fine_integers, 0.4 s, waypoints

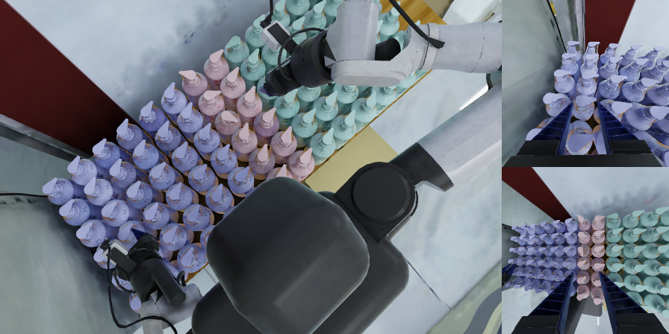R 331 -279 447, 48 21 -85, 0 -97 -24, 50. L 330 240 260, 80 7 -59, 9 -100 0, 50. Camera 119 -17 1230, 12 -12 -99, -69 -72 0
33117,-27899,44721,-28165,897,-7127,4988,33050,24006,25980,-27649,-1244,-14014,4957

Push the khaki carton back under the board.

26601,-31894,44435,-28023,5000,-5911,5054,33054,24027,25971,-27648,-1243,-14015,5044
